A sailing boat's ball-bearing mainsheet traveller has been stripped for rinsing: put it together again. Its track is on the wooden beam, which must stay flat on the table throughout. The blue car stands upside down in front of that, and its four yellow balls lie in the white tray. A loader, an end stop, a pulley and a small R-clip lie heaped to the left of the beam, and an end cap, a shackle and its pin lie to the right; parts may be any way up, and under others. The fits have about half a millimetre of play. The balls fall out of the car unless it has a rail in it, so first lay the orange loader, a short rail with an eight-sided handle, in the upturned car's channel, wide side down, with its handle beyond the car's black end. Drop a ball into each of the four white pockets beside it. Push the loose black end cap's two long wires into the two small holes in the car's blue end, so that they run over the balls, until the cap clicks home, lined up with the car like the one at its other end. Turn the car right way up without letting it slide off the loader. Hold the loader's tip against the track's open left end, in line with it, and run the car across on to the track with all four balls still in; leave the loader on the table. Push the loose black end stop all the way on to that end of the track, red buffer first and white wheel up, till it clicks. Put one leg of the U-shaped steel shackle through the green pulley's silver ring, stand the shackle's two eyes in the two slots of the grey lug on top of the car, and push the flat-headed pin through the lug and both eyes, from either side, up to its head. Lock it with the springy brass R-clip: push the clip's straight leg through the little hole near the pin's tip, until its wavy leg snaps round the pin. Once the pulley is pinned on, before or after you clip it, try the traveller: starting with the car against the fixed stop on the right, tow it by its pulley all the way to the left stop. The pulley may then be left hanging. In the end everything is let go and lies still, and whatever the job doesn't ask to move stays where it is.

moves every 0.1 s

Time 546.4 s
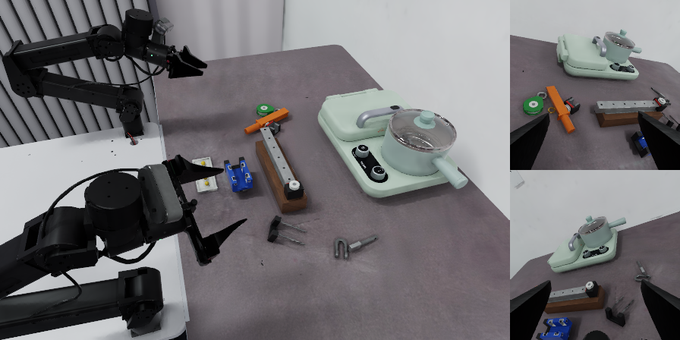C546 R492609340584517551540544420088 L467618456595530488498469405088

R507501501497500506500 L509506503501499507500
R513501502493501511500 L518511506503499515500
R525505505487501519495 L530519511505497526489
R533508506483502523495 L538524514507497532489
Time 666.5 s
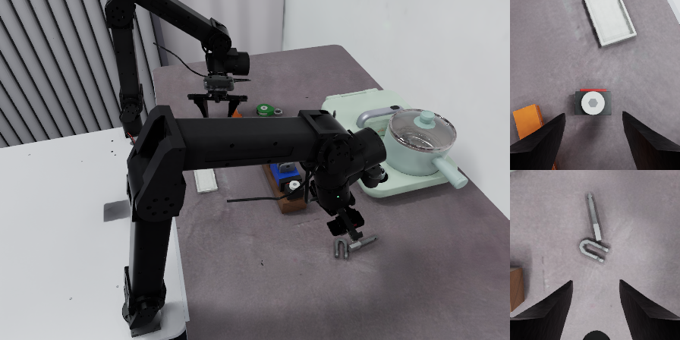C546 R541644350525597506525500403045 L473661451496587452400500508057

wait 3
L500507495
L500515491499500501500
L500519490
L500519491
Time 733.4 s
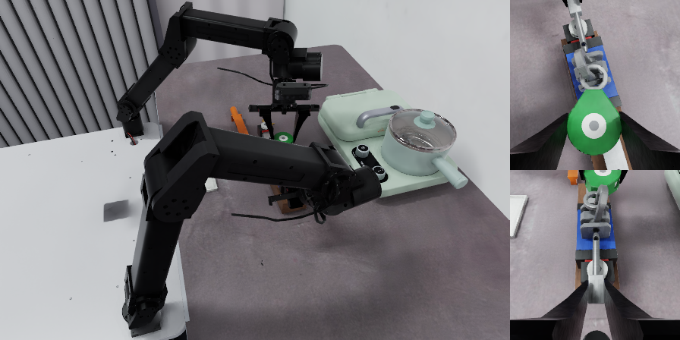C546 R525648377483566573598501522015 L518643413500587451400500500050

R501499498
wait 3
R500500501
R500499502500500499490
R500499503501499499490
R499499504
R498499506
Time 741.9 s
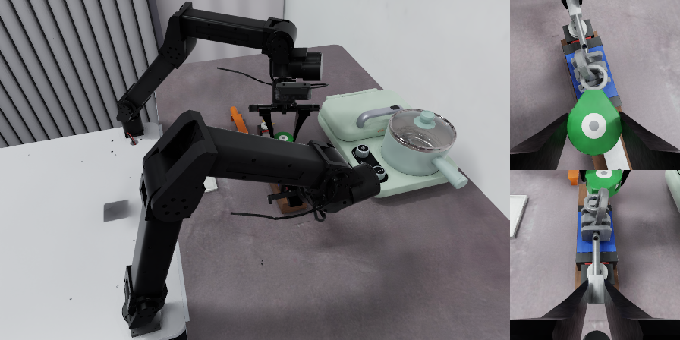C546 R524647378483567573597500523015 L518643413500587451400500501050

R497502508
R497501509
R497501509
R497501509
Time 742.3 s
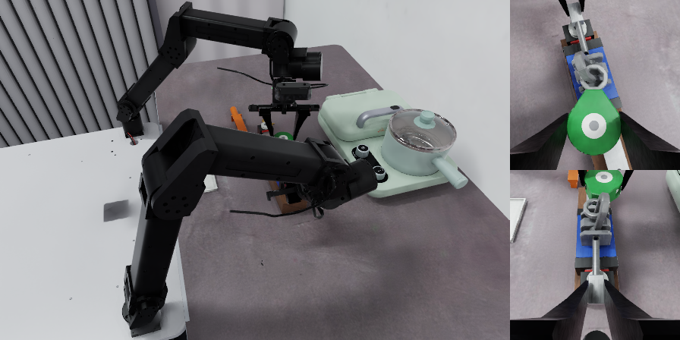C546 R524647381483566573597500523015 L518643413500587451400500501050

R498501508
R497501508
R497501508
R497501508
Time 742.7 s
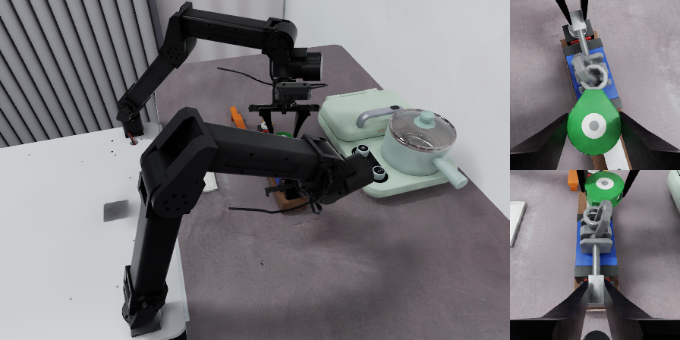C546 R523647383483566573597500523015 L518643413500587451400500501050

R497501508
R497501509
R498501508
R498501508
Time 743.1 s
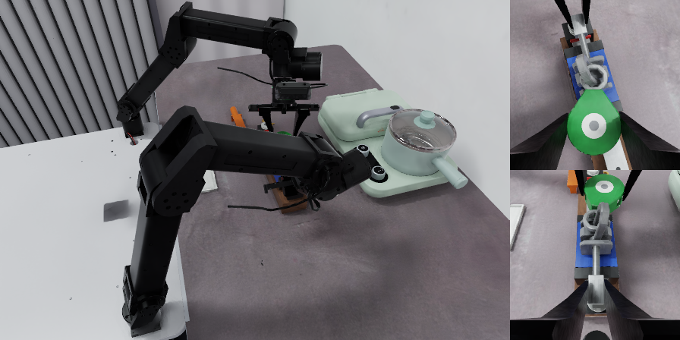C546 R522647385483566573597501523015 L518643414499588452400499500050

R497501509
R497501510 L500499498
R497501511 L500499497
R500500500500500500490 L500499497
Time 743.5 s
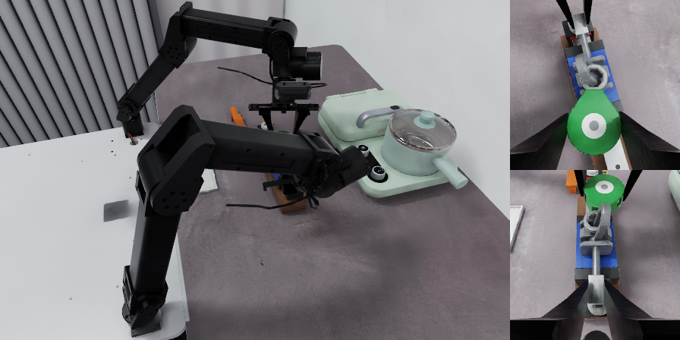C546 R522647386483567572598501522015 L518643414499588452400499500050

R500500500 L501499497
L501499497
R498500502 L500499497
R498500502 L500499497
R499500502 L500499497
L500499498
L500499498
L500499498
R499500503 L500499498
R498500505 L500499498
R498500508 L500499498
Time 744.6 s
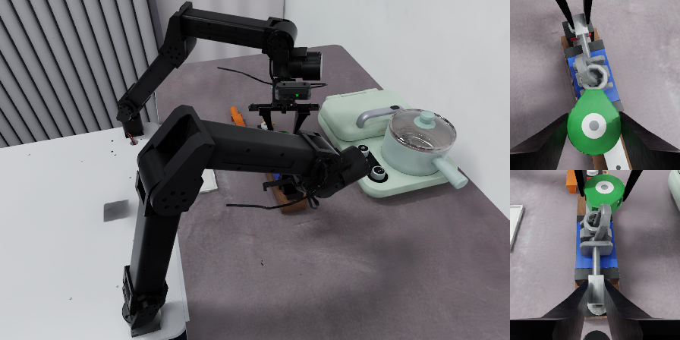C546 R522647386483567572598501522015 L518643414500588452400500500050

R497500510
R497500511
R500500500500500500490
hold
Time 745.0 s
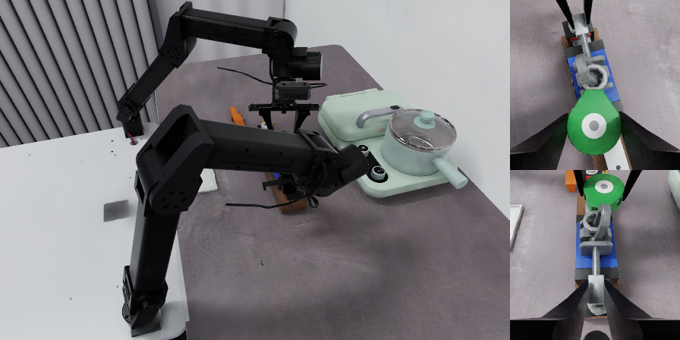C546 R522647386484568572598501521015 L518643414500588452400500500050

L500499498
L500499498
R499500502
R499500504
R498500507
R497500510
R497500510
R500500500
R500500500500500500490
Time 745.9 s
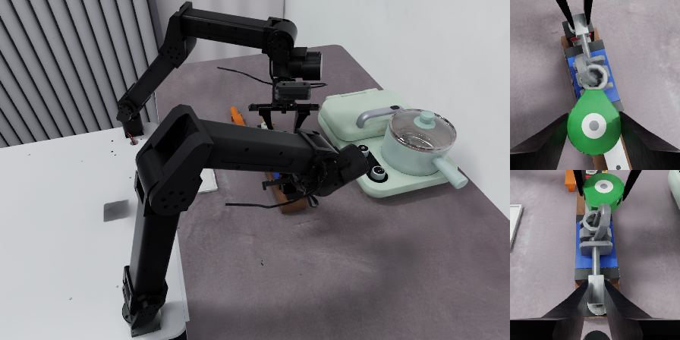C546 R522647386484568571598501521015 L518643414500588452400500500050

L500499498
hold
R500500498
R501500494
R503500490
R503499488
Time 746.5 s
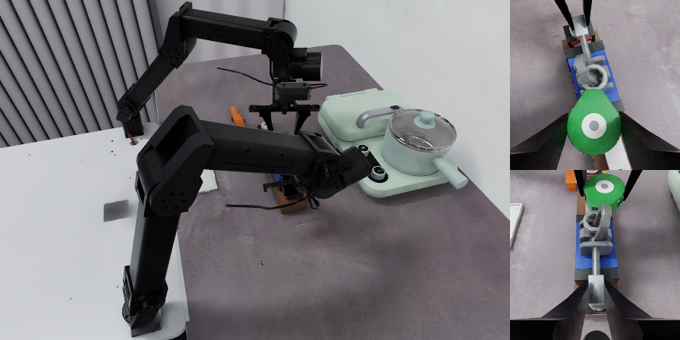C546 R522647384484568572598501522015 L518643413500587451400501501050

R503500486 L499500502
R504500485 L499501506
R505500483 L499503508503498502490
R505500483 L500503507503498501490
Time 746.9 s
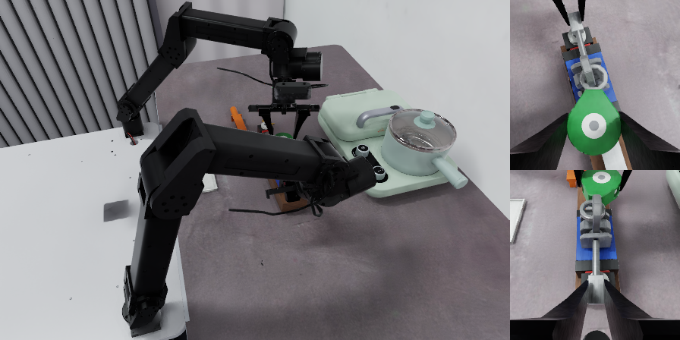C546 R524647380483567572598501521015 L518642412499586449400500501050

R504500487 L500503506503499501490
R503500489 L500503505
R502501492 L500502503
R502501494
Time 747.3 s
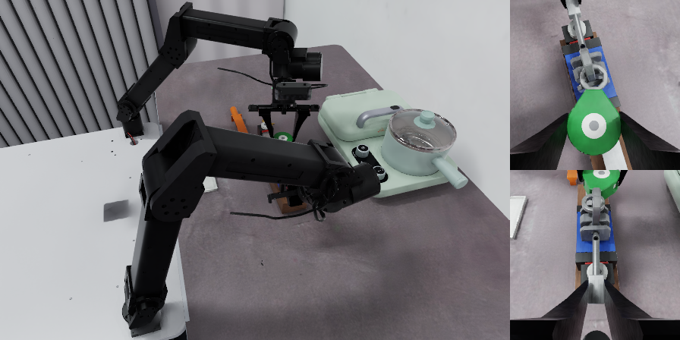C546 R524647378483567572598501522015 L518643413499587451400499500050

R501501496
R501501496
R501501496
R501501496
R501501496
R501501497
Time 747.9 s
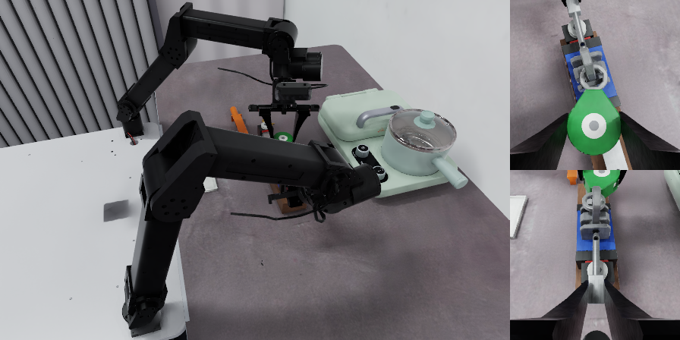C546 R524647377483567572598501521015 L518643413499587451400499501050

R501501498
hold
hold
hold
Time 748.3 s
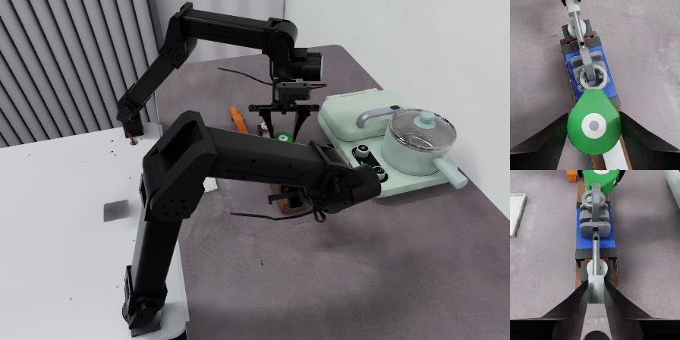C546 R525647377484568572598501521015 L518643413499587451400499501050

hold
R500501500
R500501501501500500490
R499502502503499500490
R499502503504499500490
R498501507504499500490
R497500509504499500490
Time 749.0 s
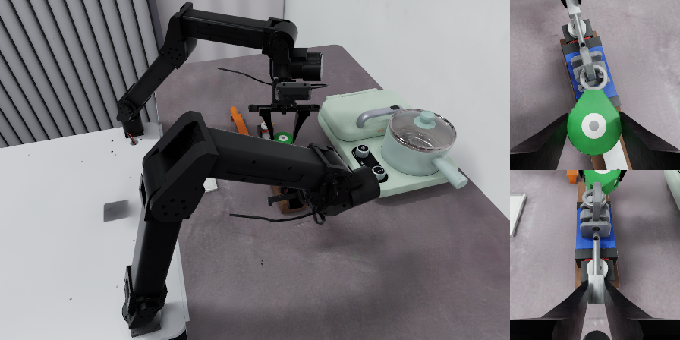C546 R524648377484567573598500522015 L518643413499587451400499501050

R497499508503499500490
R497498509
R497498510
R497499511
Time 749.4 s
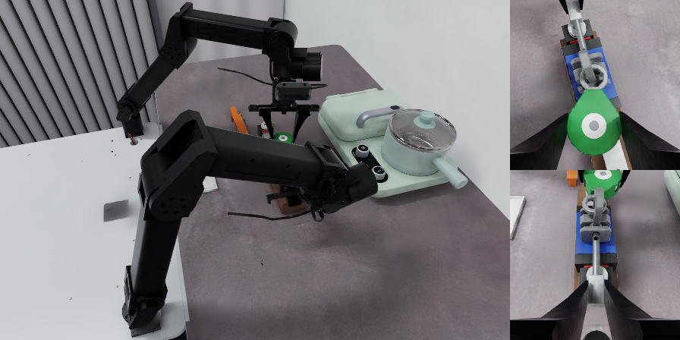C546 R524648380484566574597499523015 L518643413499587451400499501050

R496499510
R497500508
R497501508
R497501509
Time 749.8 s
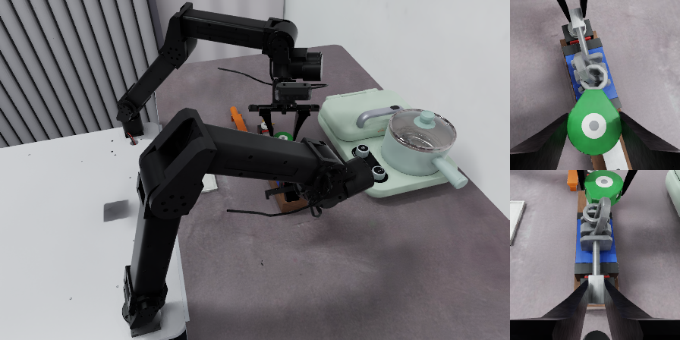C546 R523648382483565574597499523015 L518643413499587451400499501050

R497501508
R497501508
R496501509
R497501509
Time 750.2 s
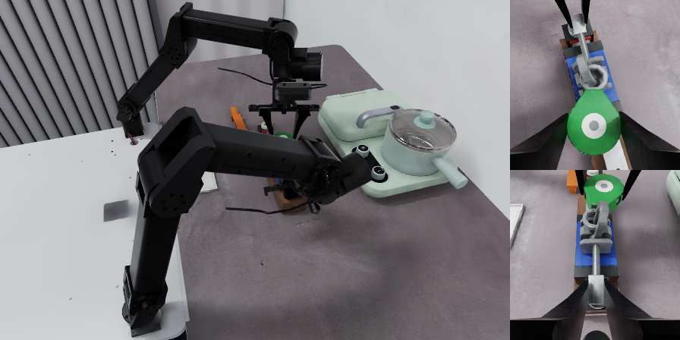C546 R522648384484565574597499522015 L518643414499588452400499500050

R497501510
R497501510
R497501511 L500499497
R500500500500500500490 L500499497
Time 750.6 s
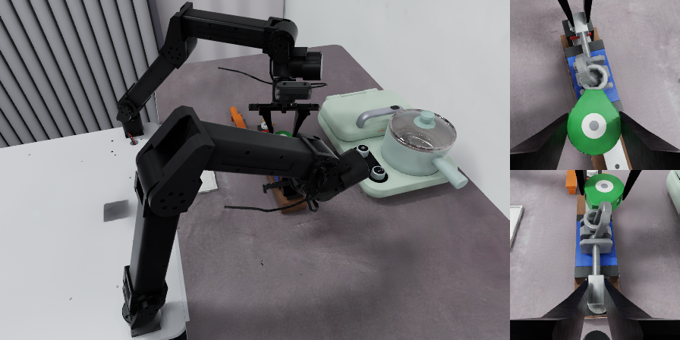C546 R522648385484566574598500521015 L518643415499588452400499500050

L501499496
L501499496
R498501502 L500499497
R498501502 L500499497
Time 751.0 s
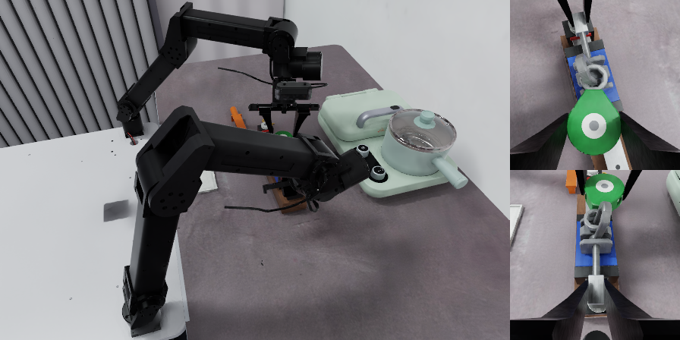C546 R522648385484566574598500522015 L518643414499588452400499500050

R499500502 L500499498
L500499498
R499500503 L500499498
R498500505 L500499498
R498500508 L500499498
R497500511 L500499498
R496500512 L500499498
R500500500500500500490 L500499498
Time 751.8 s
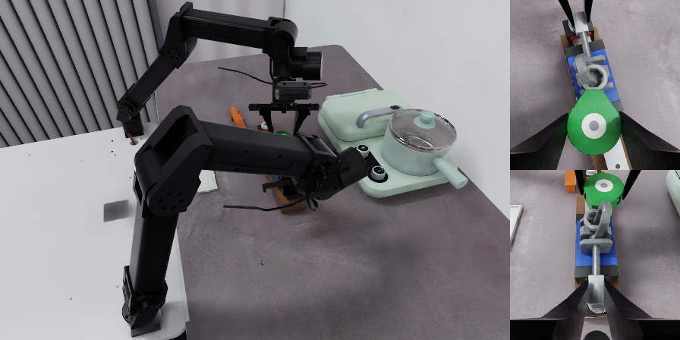C546 R522647385485567573598500521015 L518643415499588452400499500050

L500499497
L500499497
L500499497
L500499498
L500499498
R500500498 L500499498
R502499494 L500499498
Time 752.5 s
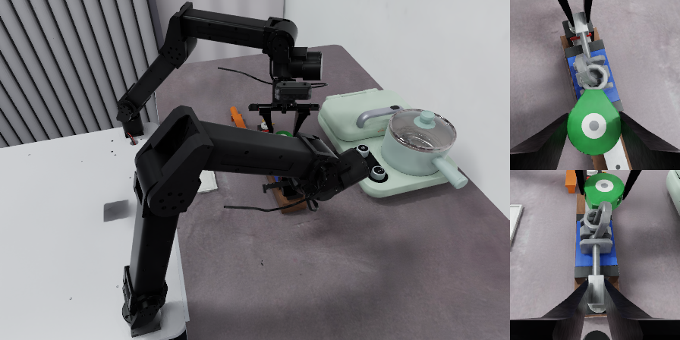C546 R522648385484566573598500521015 L518643414499588452400499500050

R503499489 L500499498
R504499486
R504500484 L499501503
R505500482 L498502507503499501490
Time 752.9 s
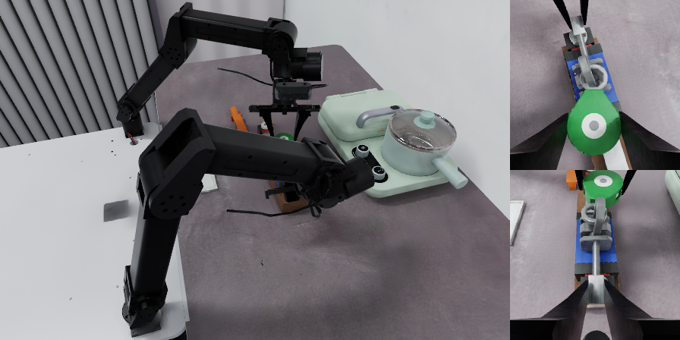C546 R523648381484566574598500522015 L518642412500586449400500501050

R504500485 L499503508503498501490
R503499488 L499503507503499501490
R502499493 L500501506503499500490
R502499495 L501500505
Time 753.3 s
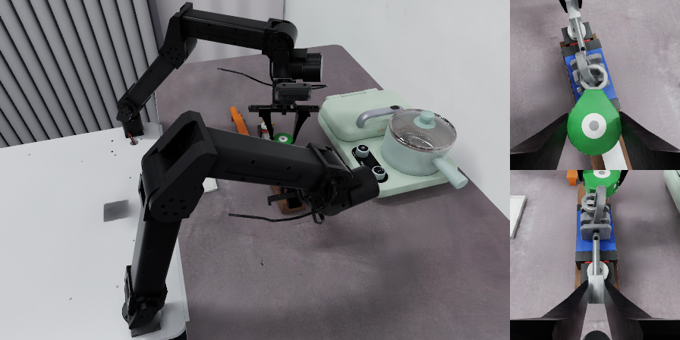C546 R524648378484566573598500522015 L518643413499587451400499501050

R501499497 L501500503
R501498497
R501498498
R501498498
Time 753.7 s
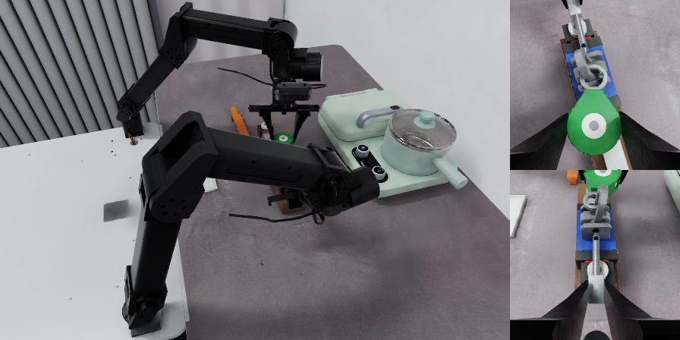C546 R524648377484566573598500522015 L518643413499587451400500500050

R501498498
R501499499
hold
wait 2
R500499501498499499490
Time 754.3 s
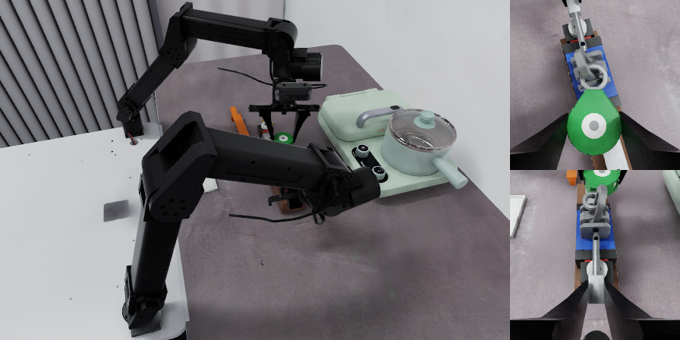C546 R525647377484566573598500522015 L518643413499587452400500500050

R500499502497497499490
R500500502496496499490
R499501501496496499490
R499502500497498500490
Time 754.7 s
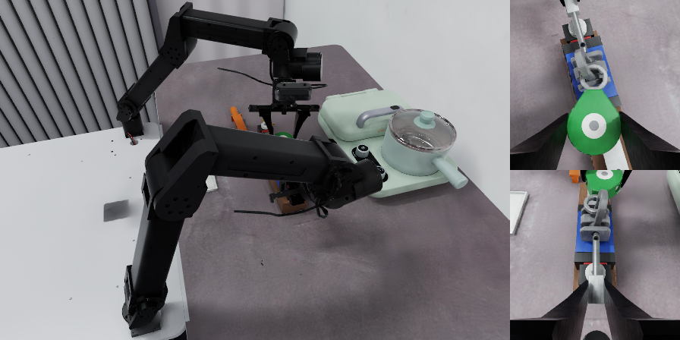C546 R525646378482568571597499525015 L518643413499587452400500500050

R499502500
R499503499
R500503499
R500503499
R500502499
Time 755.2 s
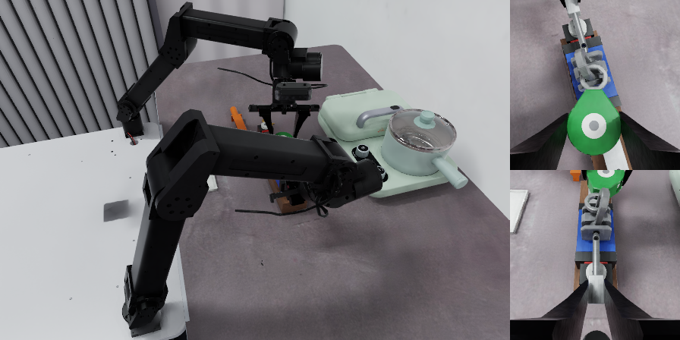C546 R525647378482569570597499526015 L518643413499587452400500500050

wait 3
R500500502
R500500504
R499500506
R499500507
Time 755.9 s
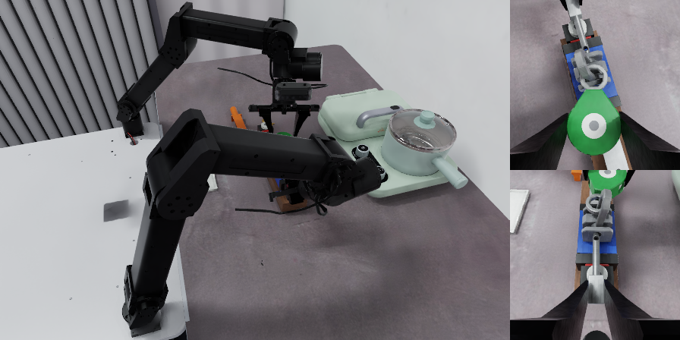C546 R524647379481569569596499526015 L518643413499587452400500500050

R498500508
R497500509
R498500507
R498500506
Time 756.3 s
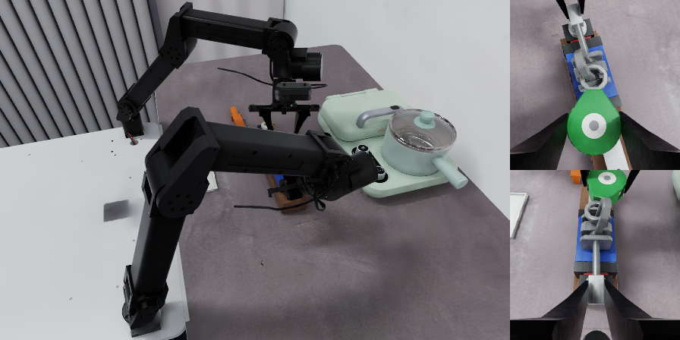C546 R524647382481569569596499527015 L518643413499587452400500500050

R497500507
R497500507
R497500507
R497500507
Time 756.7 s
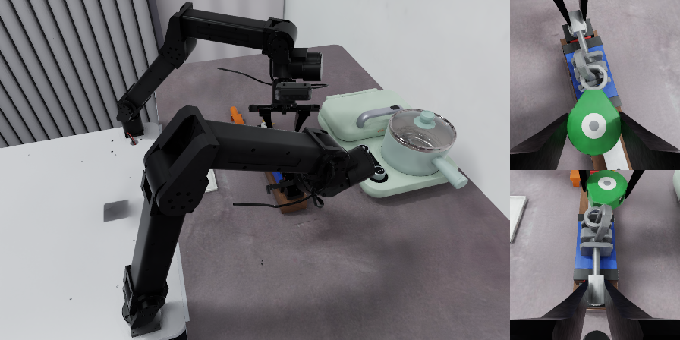C546 R523647384481569570596499526015 L518643413499587452400500500050

R497500507
R498500507
R497500507
R497500507
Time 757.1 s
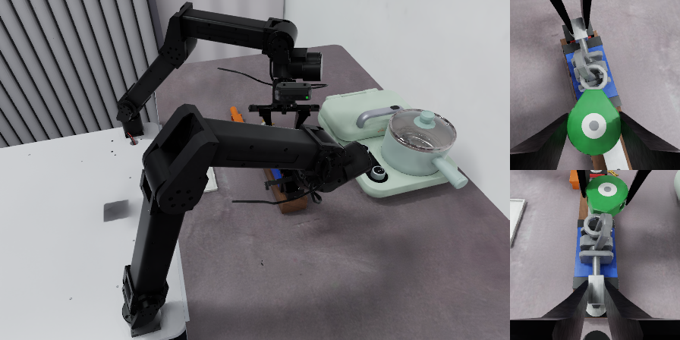C546 R522647387482570569596499526015 L518643413499587452400500500050

R498500507
R498500508
R498500508
R498500508
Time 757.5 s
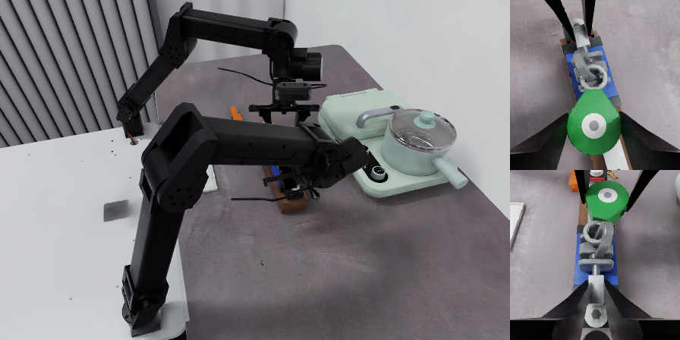C546 R522647389482570569596499526015 L518643413499587452400500500050

R499500508
R499499508
R499499508
R498499509
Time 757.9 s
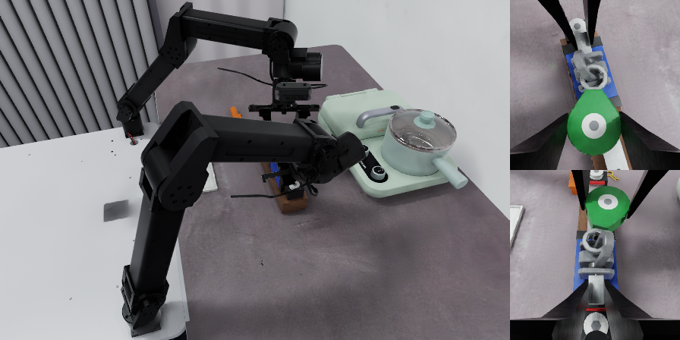C546 R521647391481570569596500526015 L518643413499587452400500500050

R498499509
R499499508
R500499507
R500499505
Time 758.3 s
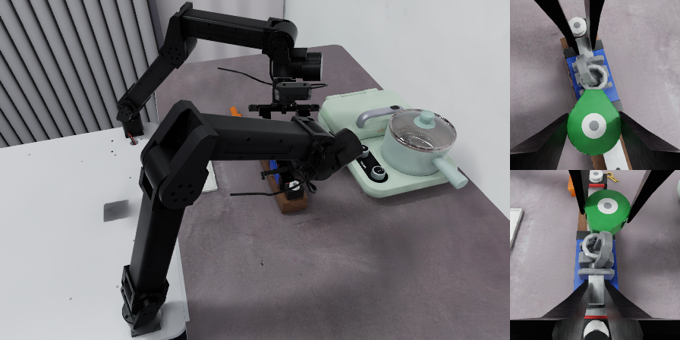C546 R521647393482570569597500526015 L518643414499588452400499500050

R500499504
R500499504
R500499503
R500499503
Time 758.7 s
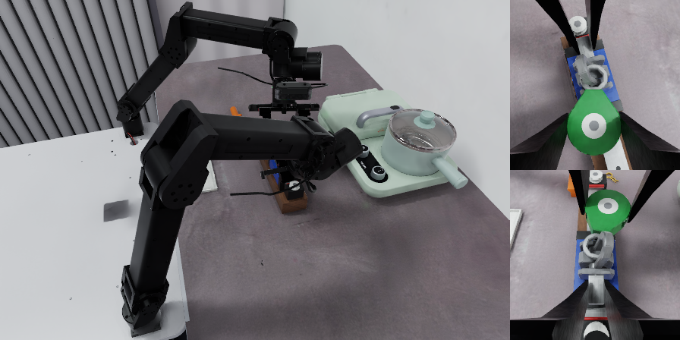C546 R521647393482570569597500525015 L518643414499588452400499500050

R501499503
R501499503
R501499503
R500499503
R501499502
R501499502 L500499498
L500500498
L500500498
L500499498
L500500498
L500500498
L500499498
L500500498
L500500498
L500499498
R500499502501500499514
R500500501501500499514 L500500498
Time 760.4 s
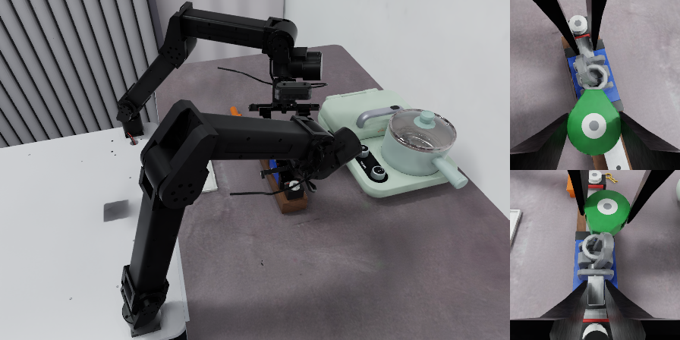C546 R521647394483570570597499525022 L518643414500588452400500500050

R502492493501500499512
R502485481 L499501502
R503481475 L499501503
R504483472 L499502507
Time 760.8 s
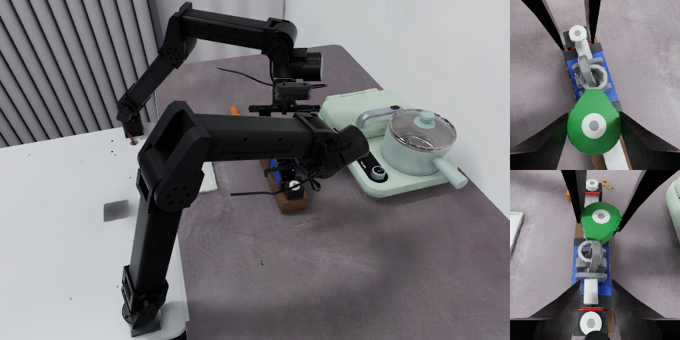C546 R523641390483569571597497525029 L518642412500586450400501501050

R504492465 L500502505
R506497459 L501502502
R503500470 L502502499
R498500486 L502503499
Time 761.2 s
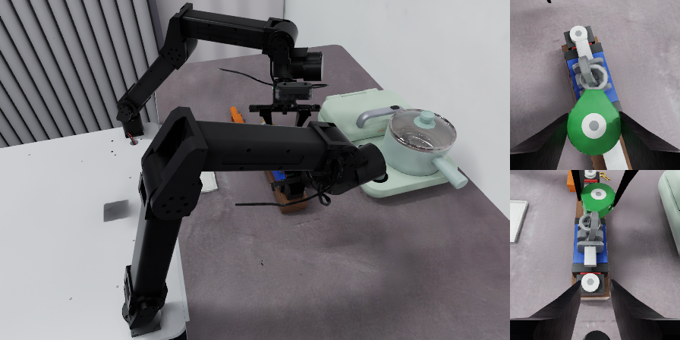C546 R526640380484569571597497525029 L518642412500587450400500501050

R495500496 L501503499
R496500496 L501503500
R498500495 L501502500
R498500495 L501502500
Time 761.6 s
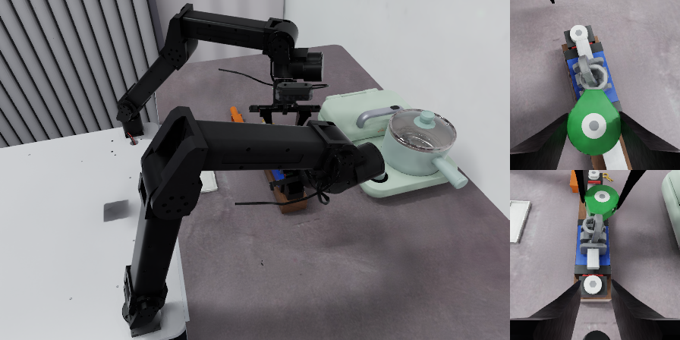C546 R525640380483569570597498526029 L518642412499587451400499500050

R498500496 L501502500
R499501497 L501502500
R500501498
hold
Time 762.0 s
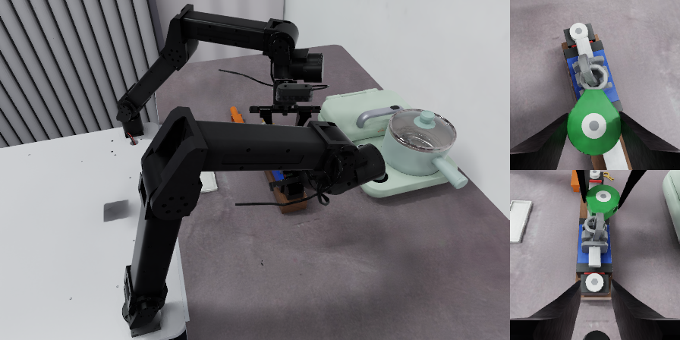C546 R525640379482569570597499526029 L518643412499587452400499500050

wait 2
R499500503 L500500501
R498500507 L500500503
R497499509 L499499505
R498499510 L499499507
R498499511 L498498509
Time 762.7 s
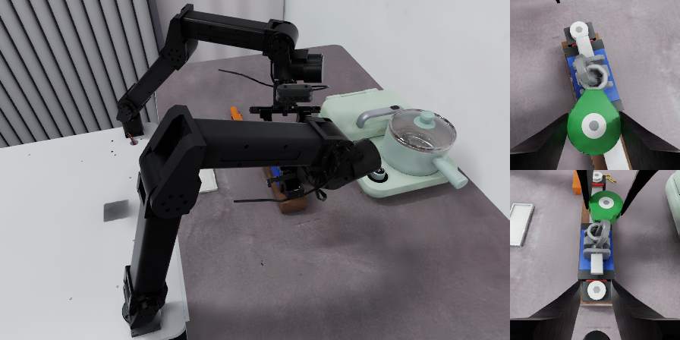C546 R523639382482569570596499526029 L519643412500587452400500500050

R498498513 L496498510
R497498516 L495498513500498500490
R497497517 L494498514500496500490
R498498518 L492498518500491500490
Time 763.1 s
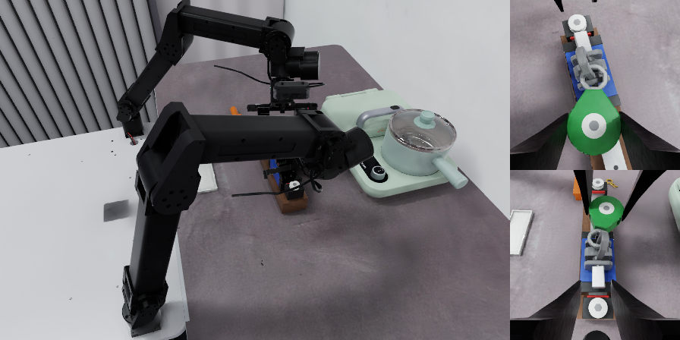C546 R521639387481569570596500527029 L517643415501587451400500497050

R498498518499501500500 L490499521500487500490
R498499518 L489499523500482500490
R498501518 L489499524501478500490
R498502517 L490499526502475500490
